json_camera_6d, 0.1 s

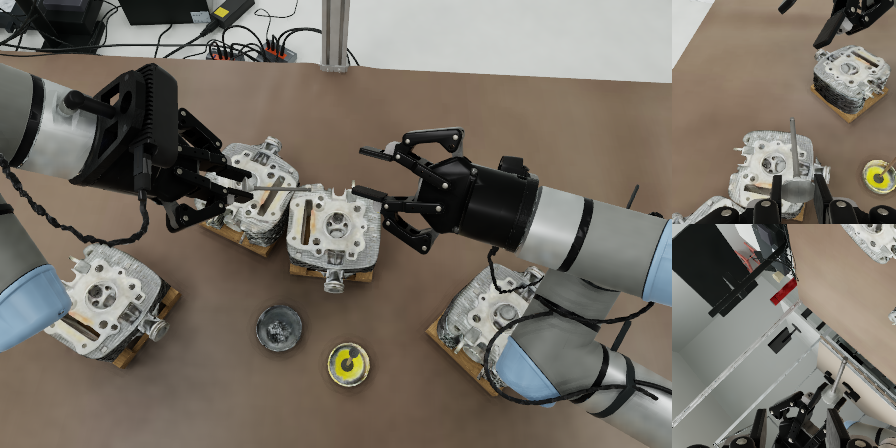R 34 -58 483, -91 -30 30, -18 91 37, 44. L -113 -45 508, 63 16 76, 12 95 -30, 25. Camera 846, 3 -40 -92
{"right": {"position": [0.034, -0.058, 0.483], "rotation": [0.387, -0.277, 0.879, -0.176, 0.914, 0.366], "gripper": 0.044}, "left": {"position": [-0.113, -0.045, 0.508], "rotation": [0.764, -0.279, -0.582, 0.119, 0.947, -0.298], "gripper": 0.025}}

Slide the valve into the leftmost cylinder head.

{"right": {"position": [0.098, -0.078, 0.449], "rotation": [0.388, -0.277, 0.879, -0.174, 0.914, 0.365], "gripper": 0.044}, "left": {"position": [-0.113, -0.045, 0.508], "rotation": [0.765, -0.278, -0.581, 0.119, 0.947, -0.297], "gripper": 0.000}}
